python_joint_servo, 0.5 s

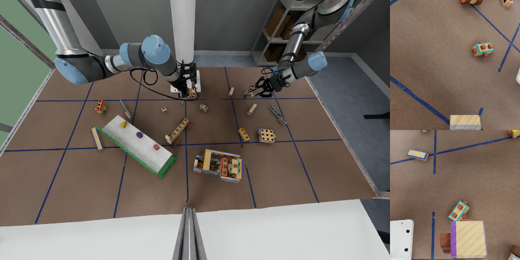R joints 39 -40 103 -102 138 -19, 384 6 293, -26 32 -91, 96 -2 -28, 31. L joints -60 -80 -109 -142 -154 -15, 337 446 221, -15 -52 -84, -75 -49 44, 31. Camera 857 1 809, -41 7 -91, 6 100 5
right.servo_j([0.674, -0.705, 1.799, -1.788, 2.404, -0.324])
right.gripper.move(0.031)
left.servo_j([-1.041, -1.397, -1.906, -2.480, -2.694, -0.265])
left.gripper.move(0.031)

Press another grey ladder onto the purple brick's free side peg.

right.gripper.move(0.000)
left.servo_j([-0.999, -1.458, -1.883, -2.606, -2.663, -0.331])
left.gripper.move(0.000)
